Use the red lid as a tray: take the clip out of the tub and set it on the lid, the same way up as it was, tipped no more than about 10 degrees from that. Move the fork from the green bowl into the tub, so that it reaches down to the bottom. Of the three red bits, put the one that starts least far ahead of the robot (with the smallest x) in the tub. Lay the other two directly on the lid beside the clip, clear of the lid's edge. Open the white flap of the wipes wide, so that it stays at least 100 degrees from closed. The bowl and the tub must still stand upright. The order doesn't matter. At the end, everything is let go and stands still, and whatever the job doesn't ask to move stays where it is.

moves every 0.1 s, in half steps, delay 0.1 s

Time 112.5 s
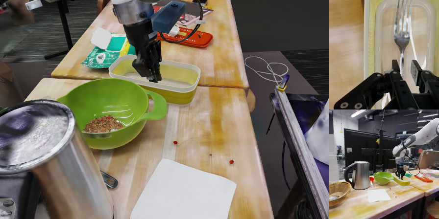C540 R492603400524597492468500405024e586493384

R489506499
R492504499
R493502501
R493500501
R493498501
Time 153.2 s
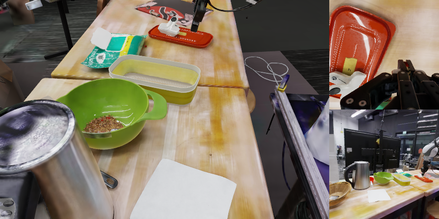C540 R522591459482598501491499400006e628487396

R473504589501496504494
R471514580504496505494
R466520568504496505494
R466524562505496506494
R468514556505494506494
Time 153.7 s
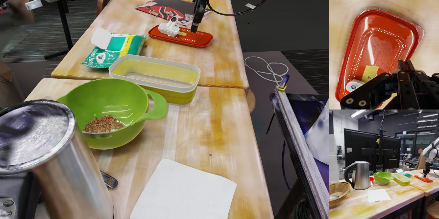C540 R523597470482598499491498400006e618487397

R469510547505494506494
R468506537505494506494
R469504531505496506494
R469500529505496506494
R469498529505496506494
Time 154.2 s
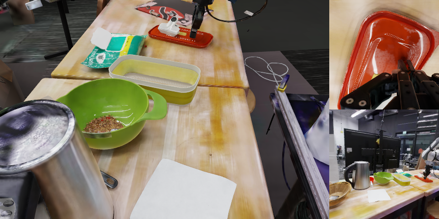C540 R523604473483598500491498400006e610487398

R469498526504494507494
R469498526504494507494
R474502525505494506494
R474502525505496506494
R475502523507496505494
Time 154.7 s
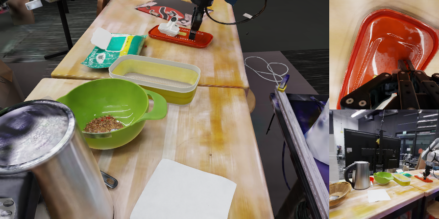C540 R522605474481598499491497400006e609488398

R475502523505496503518
R477502522505496503518
R480504522505496503517
R481504524507496502508
R484504527507496502500
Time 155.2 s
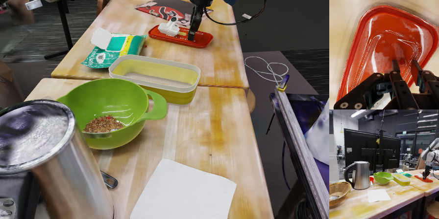C540 R521605474480598499491497400024e608488398

R484504527507496502500
R485504526507496502500
R485504526505496503500
R484504524505496503500
R484504524505496503500
R484504524507496502500
R484504524507496502500
R484504524507496502500
R484504524507496502500
R484504524504496502500
R484504524504496502500
R484504524504496502500
R484504524506496500500
R484504524506496500500
R484504524506496500500
R484504524506496500500
R484504524506496500500
R484504524506496500500
R484504524506496500500
R484484524506496500500
R484464524506496500500
R477432522506496498500
R470398517505498496500
R444390502502500493500
R422392488499500493500
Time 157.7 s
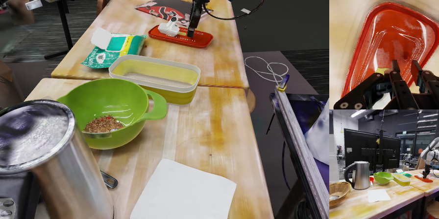C540 R520600475483599501491500400024e608488398

R409406480501500492500
R401440479501500492500
R398470481502500490500
R392492484501500489500
R409498491501500492500
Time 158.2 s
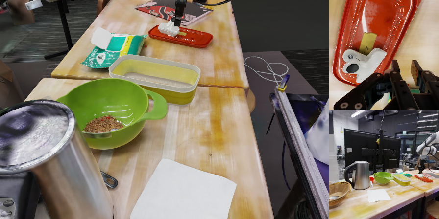C540 R508590469487599500491499400024e604488396

R409502491500500494500
R414500491500500494500
R417496489
R422492488
R433488491
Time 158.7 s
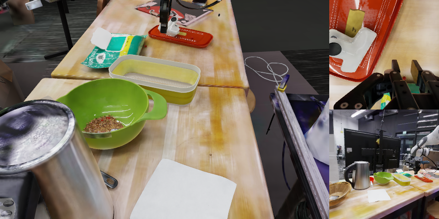C540 R496595466492600501490500400024e592492395

R441490492499500498500
R448490494
R451488494
R451488494497500500500
R452488493
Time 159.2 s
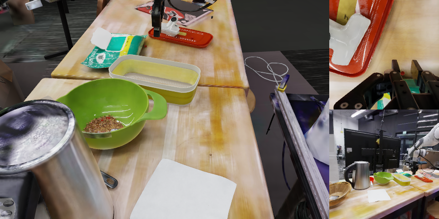C540 R492597465494600501489501401024e586494394

R452488493
R454488492497500500500
R458486494
R462482495
R466480497
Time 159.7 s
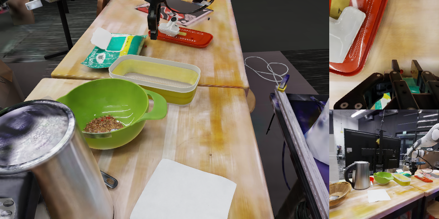C540 R489599464496600501489501401024e582496394

R469478497
R469476497
R469476497
R469476497
R471476496
R471476496
R473478499
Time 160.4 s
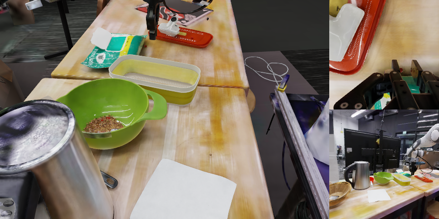C540 R488599464496600501488500401024e581496394

R476482499
R479484500
R479484500
R479484500
R479484500
R479484500
R479484500
R482486500
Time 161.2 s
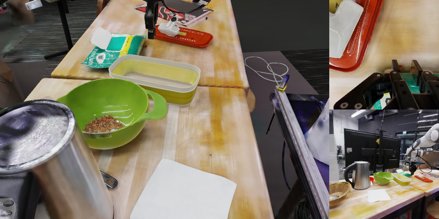C540 R487598464496600500488500401024e581497394

R488490502
R496496501
hold
hold
hold
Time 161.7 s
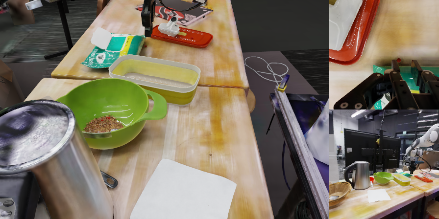C540 R484597463495600500488499401024e580497394

hold
hold
hold
hold
hold
hold
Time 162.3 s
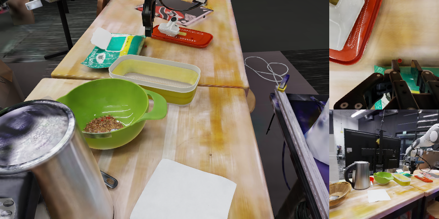C540 R485597464495600500489499401024e580497394

hold
R500516497
R500530497
R500544500
R498548501
R494540505
R491534508
